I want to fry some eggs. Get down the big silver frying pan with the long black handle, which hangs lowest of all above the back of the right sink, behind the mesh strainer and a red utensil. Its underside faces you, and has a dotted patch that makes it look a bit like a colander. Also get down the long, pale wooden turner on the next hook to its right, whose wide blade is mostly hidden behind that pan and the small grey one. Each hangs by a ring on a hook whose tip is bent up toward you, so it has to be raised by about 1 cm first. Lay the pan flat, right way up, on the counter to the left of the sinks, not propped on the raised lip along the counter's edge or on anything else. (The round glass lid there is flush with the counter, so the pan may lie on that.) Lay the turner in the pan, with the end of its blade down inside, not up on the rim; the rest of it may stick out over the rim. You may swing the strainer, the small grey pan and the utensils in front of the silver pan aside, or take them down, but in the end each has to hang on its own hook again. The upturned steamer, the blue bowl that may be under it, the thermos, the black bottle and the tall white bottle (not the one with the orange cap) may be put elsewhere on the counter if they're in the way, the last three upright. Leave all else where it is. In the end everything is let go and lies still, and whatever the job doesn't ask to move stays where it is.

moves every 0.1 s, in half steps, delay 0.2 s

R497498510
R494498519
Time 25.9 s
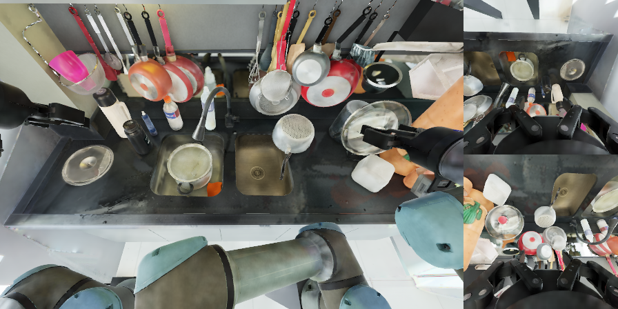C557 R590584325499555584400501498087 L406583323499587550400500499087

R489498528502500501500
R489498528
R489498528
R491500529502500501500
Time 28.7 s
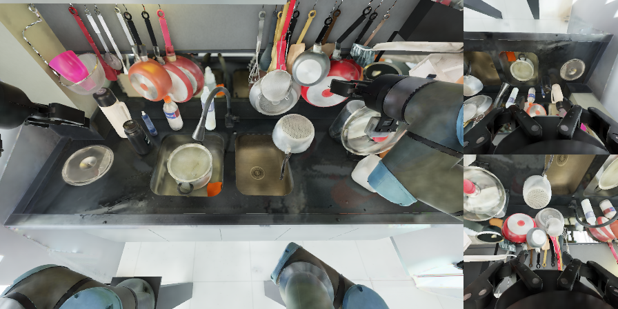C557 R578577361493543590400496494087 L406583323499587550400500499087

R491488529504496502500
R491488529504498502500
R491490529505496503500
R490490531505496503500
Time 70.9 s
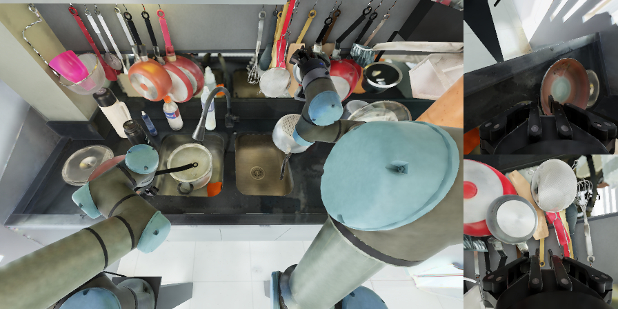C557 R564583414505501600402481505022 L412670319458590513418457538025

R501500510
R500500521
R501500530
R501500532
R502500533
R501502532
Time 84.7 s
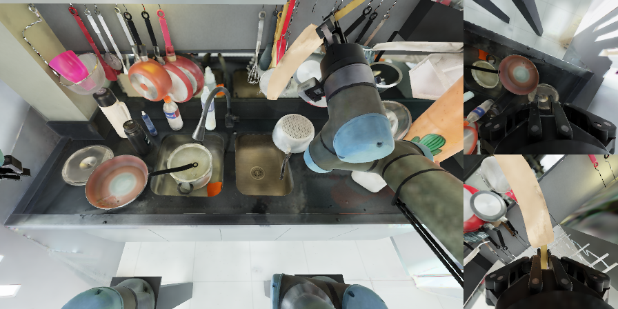C557 R555545369505484599424435493016 L346625312502595532407514465025

R498504495491500504490
R498502495494500503490
R498504495495500504490
R497500494496498503490
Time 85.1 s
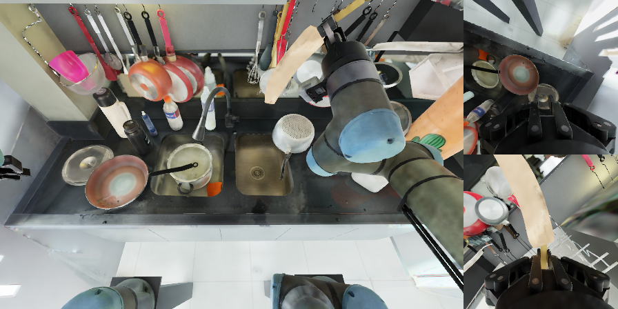C557 R555545367505490599426433497016 L346625312502595532407514465025

R497502494495498502490
R497504496495500502490
R499502497
R499502497496500503490
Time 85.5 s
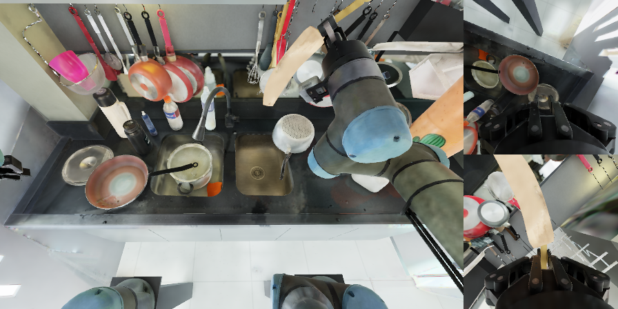C557 R554545366504492600427432498016 L346625312502595532407514465025

R498500495496498503490
R498500495495498504490
R497500496495500504490
R497502496494500503490
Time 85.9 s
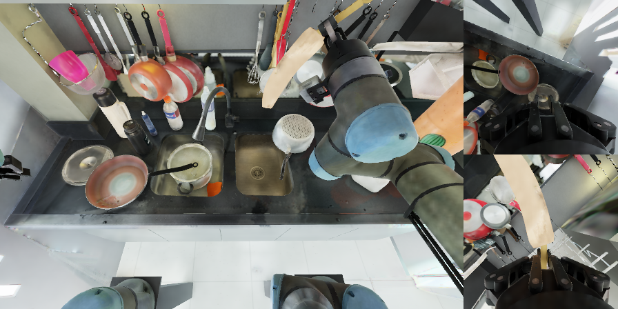C557 R554545366504495600428431499016 L346625312502595532407514465025

R497500496
hold
hold
hold
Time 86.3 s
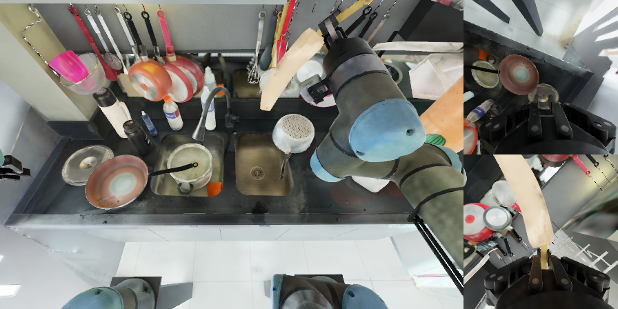C557 R554546365504498600429430501016 L346625312502595532407514465025

hold
R499502502499500502490
R494506506497498505490
R485512515494496511490
R476520523490494515490
R467526530486494522490
R460534535483494527490
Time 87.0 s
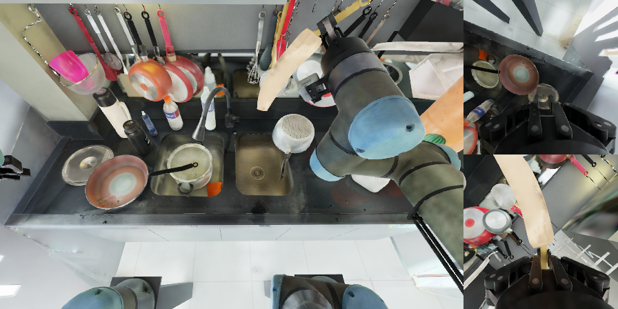C557 R551547367502501600433426502016 L346625312502595532407514465025

R451540539480494532490
R440548542476492535490
R430554544473494537490
R421562543470494538490
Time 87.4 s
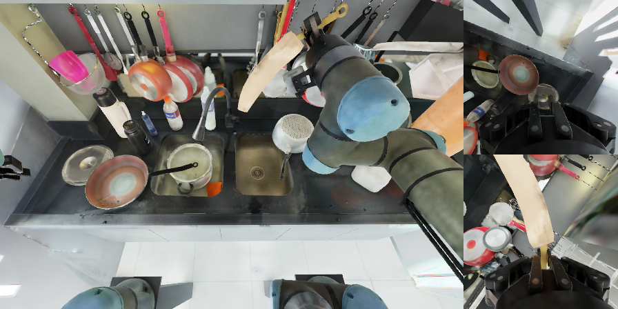C557 R543554374496513599448415509016 L346625312502595532407514465025

R412570543464496540490
R404576538461498542490
R393582532458502543490
R386586524456504542490
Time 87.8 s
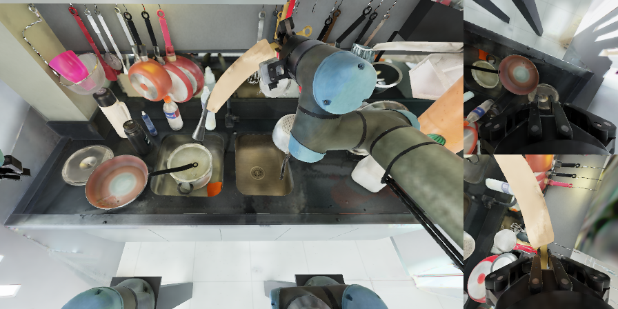C557 R527566382487532594471408527016 L346625312502595532407514465025

R380592514454506538490
R375596504452510537490
R370602492449514534490
R368604482449518531490
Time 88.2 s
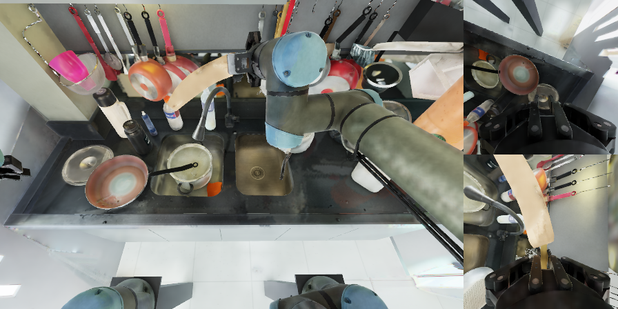C557 R505582385479554582496416554016 L346625312502595532407514465025

R368604471449520527490
R368604457449522522490
R371606445449524518490
R374606435449528513490
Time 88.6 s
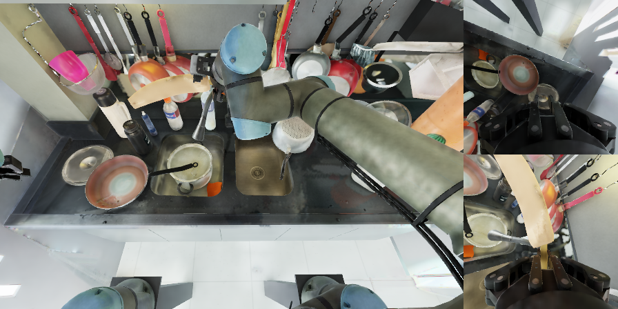C557 R481601380477574563518439577016 L346625312502595532407514465025

R381604425452530508490
R389598416455530503490
R395594408458530497490
R403590403460532494490
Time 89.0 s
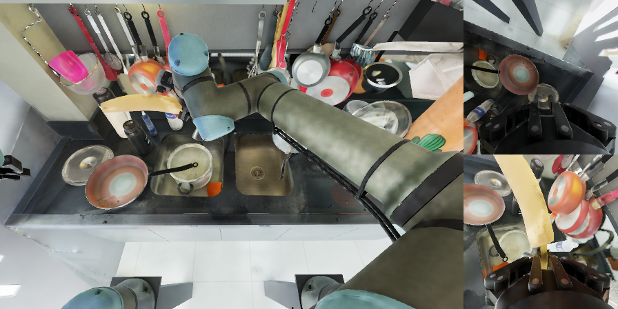C557 R459620367481589542536467587016 L346625312502595532407514465025

R413586397465532490490
R423582396468532487490
R431576393472530485490
R441570397476530482490
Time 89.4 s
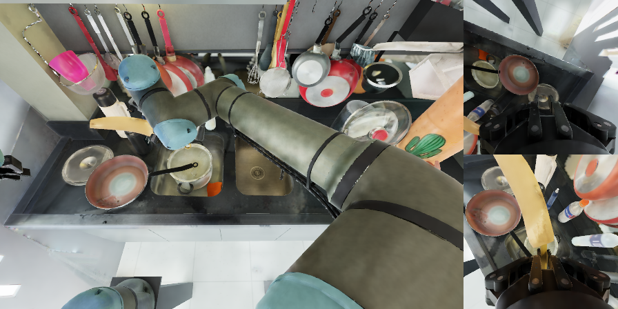C557 R442635348493597522552485584016 L346625312502595532407514465025

R449562399481528480490
R456556402484526480490
R463550409487524479490
R471544416490522481490
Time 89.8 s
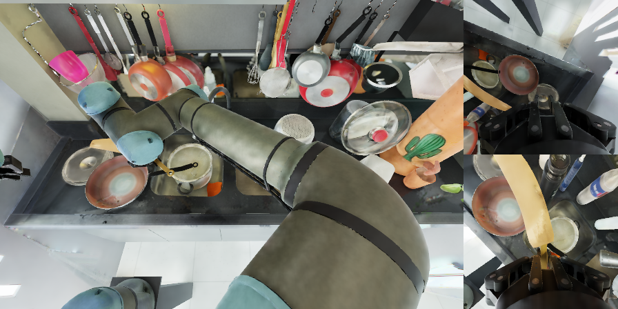C557 R431647330507599509566489574016 L346625312502595532407514465025

R477538426492518482490
R482532433495516484490
R485526444496512486490
R489522453498510487490
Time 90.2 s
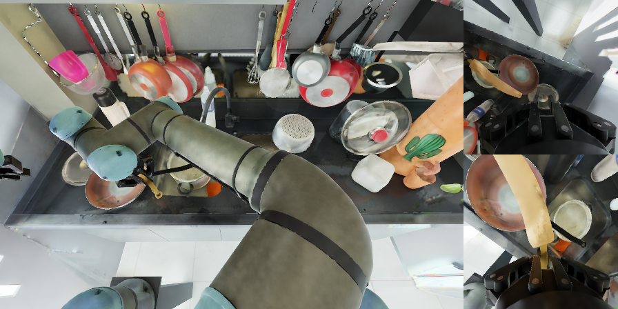C557 R427654315519598501573485566016 L346625312502595532407514465025

R494516469498508492490
R497510480498504495490
R499506493
R500504496
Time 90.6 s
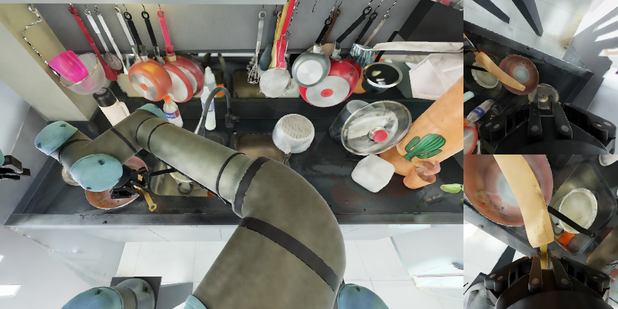C557 R425656309525597499576481562016 L346625312502595532407514465025

hold
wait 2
R501512498499502497490
R501522498
R499530497497502496490
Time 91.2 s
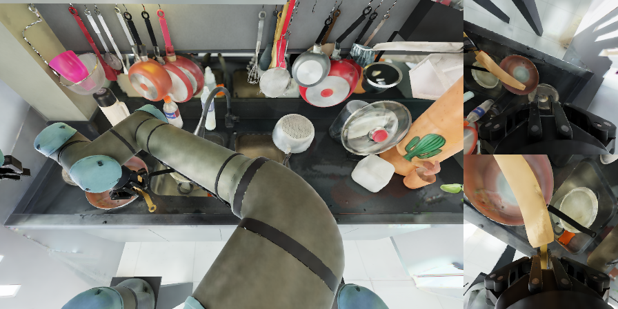C557 R425657308525597499576481563016 L346625312502595532407514465025

R500530500
R501524498
R500520500499502497490
R501522498
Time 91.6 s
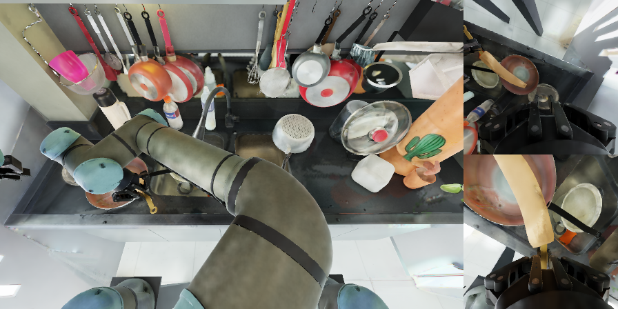C557 R425662308527596498576480562016 L346625312502595532407514465025

R501522498497502496490
R501518498
R501520498
R500518500
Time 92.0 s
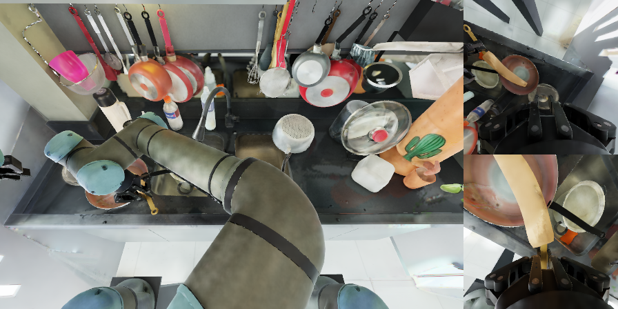C557 R425665308529596496576480562016 L346625312502595532407514465025

R500518500
R500516500
R501514498
R503514499
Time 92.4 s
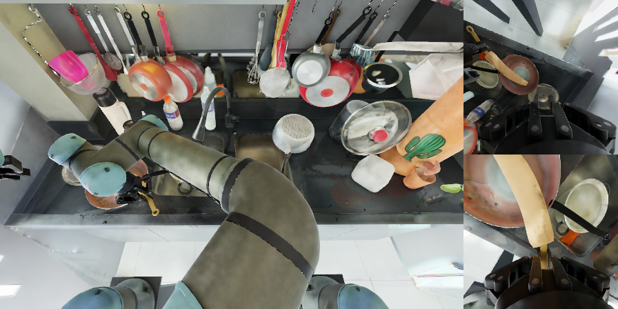C557 R425667308528596497576480562016 L346625312502595532407514465025

R503514499
R501512498
R501512498
R500510500
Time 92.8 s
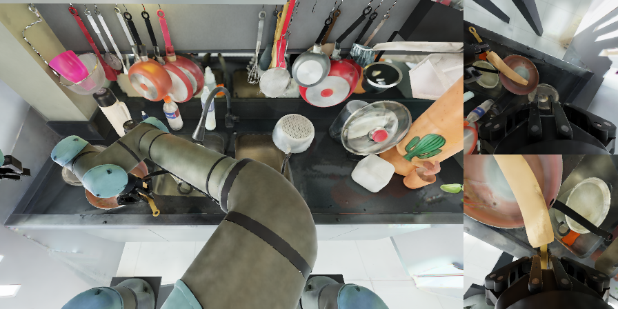C557 R425669308528596497576480562016 L346625312502595532407514465025

R500510500
R503508499
R501508498
R503508499
